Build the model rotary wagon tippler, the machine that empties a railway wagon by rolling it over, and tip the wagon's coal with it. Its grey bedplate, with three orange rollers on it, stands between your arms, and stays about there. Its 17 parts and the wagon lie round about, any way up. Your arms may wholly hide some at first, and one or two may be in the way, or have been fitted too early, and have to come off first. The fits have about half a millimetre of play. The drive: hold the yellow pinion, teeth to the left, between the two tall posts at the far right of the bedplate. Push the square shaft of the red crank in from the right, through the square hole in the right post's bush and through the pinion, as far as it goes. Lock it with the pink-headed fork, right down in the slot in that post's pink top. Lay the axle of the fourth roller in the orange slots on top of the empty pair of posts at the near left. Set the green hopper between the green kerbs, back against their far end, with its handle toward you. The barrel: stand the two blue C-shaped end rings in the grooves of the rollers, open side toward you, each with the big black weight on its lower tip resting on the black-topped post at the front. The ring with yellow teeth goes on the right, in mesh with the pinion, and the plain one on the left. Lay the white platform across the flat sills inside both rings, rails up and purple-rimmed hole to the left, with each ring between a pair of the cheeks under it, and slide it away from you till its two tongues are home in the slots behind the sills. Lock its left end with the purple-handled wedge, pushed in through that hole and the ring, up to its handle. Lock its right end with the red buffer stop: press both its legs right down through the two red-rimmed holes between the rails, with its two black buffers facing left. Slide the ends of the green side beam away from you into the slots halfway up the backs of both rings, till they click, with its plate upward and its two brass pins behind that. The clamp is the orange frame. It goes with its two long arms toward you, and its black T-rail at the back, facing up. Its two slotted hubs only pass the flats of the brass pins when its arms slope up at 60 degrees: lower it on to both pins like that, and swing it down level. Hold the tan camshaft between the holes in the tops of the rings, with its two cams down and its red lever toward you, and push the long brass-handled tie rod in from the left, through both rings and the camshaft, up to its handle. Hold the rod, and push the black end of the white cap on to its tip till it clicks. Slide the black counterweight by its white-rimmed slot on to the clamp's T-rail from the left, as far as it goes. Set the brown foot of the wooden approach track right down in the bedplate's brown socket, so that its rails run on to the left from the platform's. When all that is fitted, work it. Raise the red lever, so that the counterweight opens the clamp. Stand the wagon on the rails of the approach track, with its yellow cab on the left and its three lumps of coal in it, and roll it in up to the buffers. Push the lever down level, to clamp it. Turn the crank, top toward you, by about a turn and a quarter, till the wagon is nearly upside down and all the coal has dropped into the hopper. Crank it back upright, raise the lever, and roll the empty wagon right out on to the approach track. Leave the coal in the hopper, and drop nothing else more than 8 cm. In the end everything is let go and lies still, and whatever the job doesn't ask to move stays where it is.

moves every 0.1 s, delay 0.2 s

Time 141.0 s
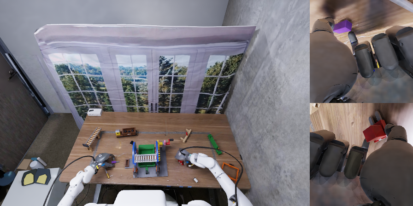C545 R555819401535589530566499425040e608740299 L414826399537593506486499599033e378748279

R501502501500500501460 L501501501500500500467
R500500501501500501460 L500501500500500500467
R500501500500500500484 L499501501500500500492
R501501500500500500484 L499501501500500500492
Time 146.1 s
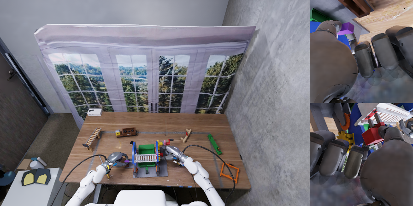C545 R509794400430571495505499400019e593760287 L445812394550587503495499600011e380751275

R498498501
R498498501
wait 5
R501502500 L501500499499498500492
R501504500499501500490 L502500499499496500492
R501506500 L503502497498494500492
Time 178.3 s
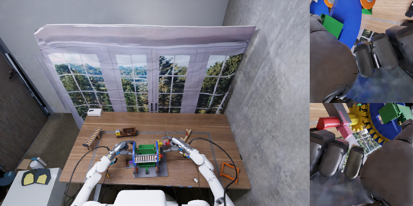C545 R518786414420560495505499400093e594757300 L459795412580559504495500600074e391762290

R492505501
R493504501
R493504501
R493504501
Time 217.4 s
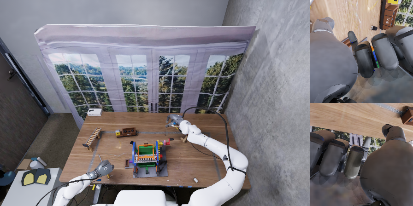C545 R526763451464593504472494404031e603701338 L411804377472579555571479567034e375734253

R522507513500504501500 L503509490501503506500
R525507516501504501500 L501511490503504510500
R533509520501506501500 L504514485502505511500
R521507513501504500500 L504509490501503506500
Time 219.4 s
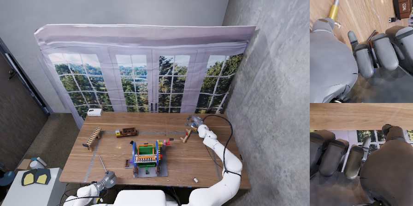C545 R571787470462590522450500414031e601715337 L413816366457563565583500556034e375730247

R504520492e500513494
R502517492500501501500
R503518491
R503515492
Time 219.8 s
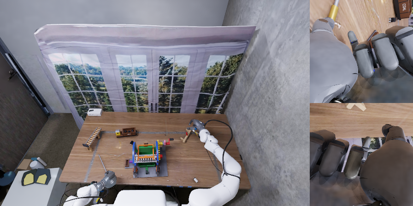C545 R575796467463590522448499415031e601720335 L413816366457563565583500556034e375730247

R503512494
R504510495
R504509495
R503509495
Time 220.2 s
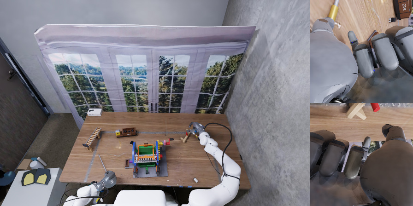C545 R575801464463590522448499415031e601722334 L413816366457563565583500556034e375730247

R503510495
R503510495
R503506497
R502503499
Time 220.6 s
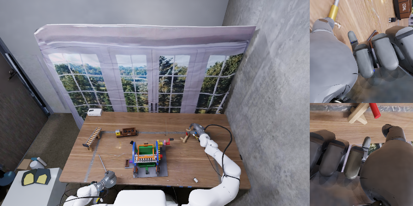C545 R575803463463590522447499415031e601723334 L413816366457563565583500556034e375730247

R502502500
R502502500
hold
hold
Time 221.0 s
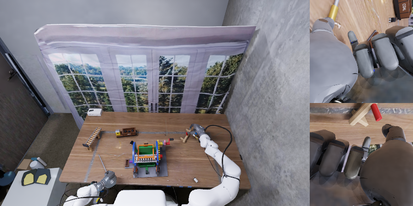C545 R576804462463590522447499415031e601723333 L413816366457563565583500556034e375730247

hold
hold
hold
hold
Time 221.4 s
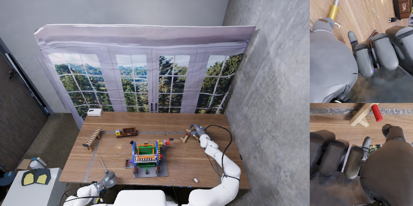C545 R576805462463590522447499415031e601724334 L413816366457563565583500556034e375730247

R497511501500501500500 L497511503
R495519501 L495519506501500501500
R493522500 L495521505
R497518500 L497517505
R498514501 L496513506
R498512501499501501500 L496510505
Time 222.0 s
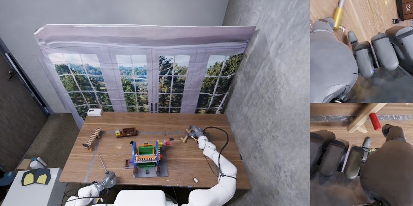C545 R574811463463590522447499415031e598727335 L411822368456562565583500556034e376732250

R498510501 L497508504
R499508501 L497506504
R499506502 L497505505
R498506502 L497505505
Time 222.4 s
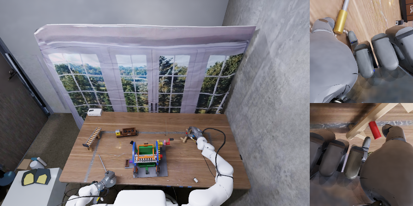C545 R573815463462590522446498416031e595730337 L410826370456562565583500556034e375735252

R498506502 L497505505
R499503502 L497505502
R500501501501500500468 L497504499500499501465
R501499501501500500468 L497504497499499501465
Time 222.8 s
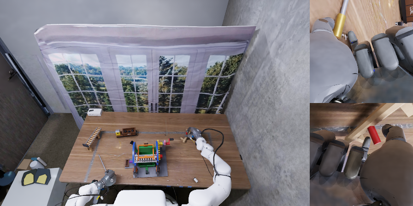C545 R572818464462590522446498416031e593731338 L409826372457561566583499555034e375736254

R501500500500500500492 L499502498499499500491
R500500500500500500492 L499502497499499500491
R500500500500500500492 L499502497499500500491
L499502497
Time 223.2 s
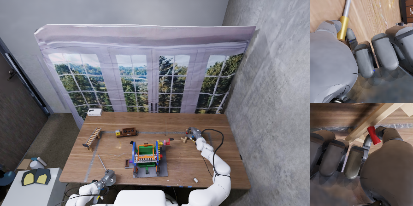C545 R572818464462590522446498416011e592731338 L409827373456561566583499556012e375736254

L499502498
L500502498
L500502498
L500502498
L500502498
L500502498
L500502499
L500502499
L500502499
L500502499
L500502499
L500502499
R500491500 L500493499
R500482500 L500484499
R500475502 L500476501
R499474503 L501471506
R498483502 L501479507
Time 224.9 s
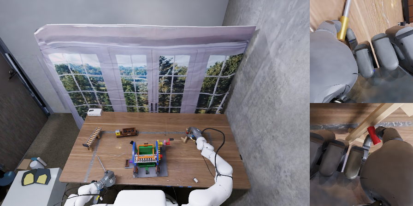C545 R572815463463590522446498416011e595729337 L408825370456563564583501556012e375734254

R499491502 L501488507
R500497500 L501493506
R501498500 L501493506
R501498501 L501493506
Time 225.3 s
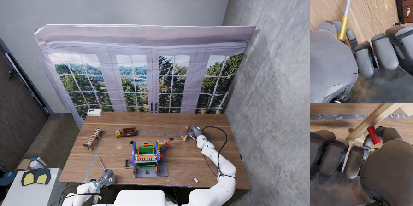C545 R572810464462590522446498416011e597727336 L408820370456563564583501556012e374731253

R501498501 L501493506
L501495505
L501496504
L501498503
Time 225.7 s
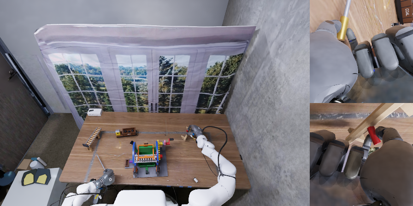C545 R572809464462590522446498416011e597726336 L408820371456562565583501556012e374731253

L500498502
hold
hold
hold
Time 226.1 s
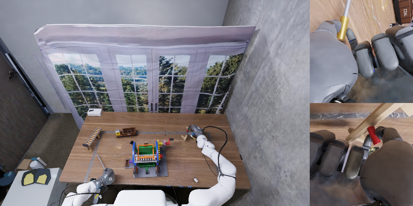C545 R572809464462590522446498416011e598726336 L408819372456562565583500556012e374731252

hold
R497477498500498499492 L489481491500498499491
R495454496501497498492 L477462483500496497491
R488439494505492497492 L469454485499492494491
R479441489506488496492 L465455490498488491491
R475450483506485495492 L468461497499486489491
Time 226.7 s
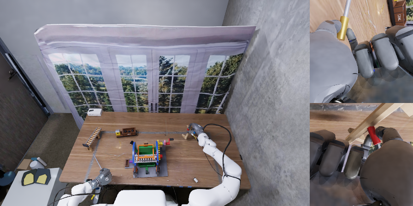C545 R572799462464591522449500414011e603720333 L403810368456564563580497560012e374726247

R474456481507483494492 L472468501499486489491
R475466480507483494492 L478476503498487489491
R477472481506485494492 L480480504498487489491
R484483487504490496492 L486487504498491492491
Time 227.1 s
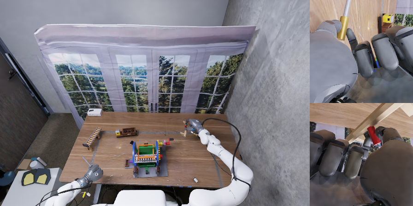C545 R563779455466591522469512406011e609712326 L393795366457573553566486574012e377722239

R483484487504489496492 L487488505498491492491
R479483482505485494492 L488487506498489488491
R485486488504489496492 L490489505499492492491
R485487488505490496492 L490491505498491492491
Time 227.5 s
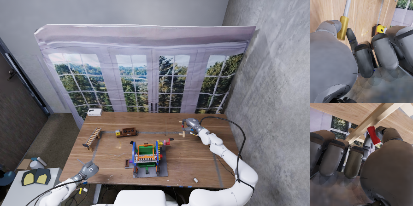C545 R555771449469592523488520403011e612709322 L388789368461581544552480583012e377723239

R481485483506486494492 L492489506497489487491
R475482480507483494492 L490487509498488485491
R475482481508483494492 L491488509498488486491
R476484480508483494492 L493489509497489485491
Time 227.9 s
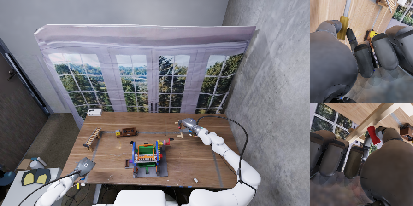C545 R547766442471593523508527404011e613707321 L385785370470588536536475590012e377724240

R476485480507483494492 L495488509497489484491
R476486481507483493492 L495489509497489484491e500507505
R475486482508483493492e498501505 L496490508497490484491
R475486482508483494492e497502506 L498491508497490484491
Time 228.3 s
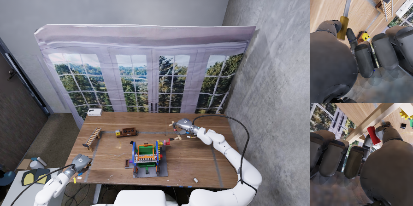C545 R538761433474593526534534412011e613705321 L384780374486595529515473595012e376725243

R475489481507484494492 L499492508497490484491
R475491481507483494492 L502492508497491483491
R474489480507482494492 L502492507497492483491
R475489482507483494492 L503492507497492483491
